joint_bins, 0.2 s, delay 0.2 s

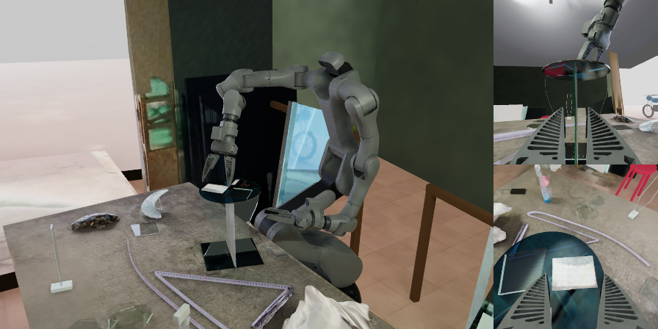R joints 19 -12 -86 -77 120 -58 -37, 581 166 314, 35 36 -87, 72 -69 0, 98. L joints 94 -8 -14 -51 -18 -79 -39, 378 225 164, 96 -9 27, -9 -100 -1, 39. Camera 1006 1690 959, -32 -88 -34, -94 34 0

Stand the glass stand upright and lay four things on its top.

133 114 132 109 147 127 112 210 128 128 128 128 128 128 128 85
